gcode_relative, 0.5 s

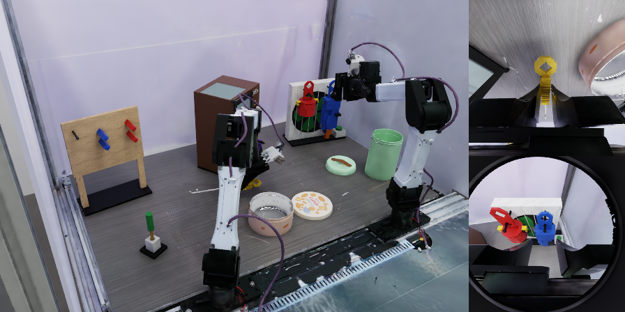R 464 -429 242, 95 -18 -26, -18 -98 0, 57. L 351 52 60, 2 -15 -99, -98 17 -4, 19. Camera -624 606 853, 75 -40 -52, -47 -88 0

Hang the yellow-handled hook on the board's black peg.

T1 G91 G1 X0.0 Y0.0 Z0.0 A0.0 B0.0 C0.0 S58.1
T2 G91 G1 X-11.6 Y88.0 Z85.9 A-11.2 B-15.7 C14.7 S0.0
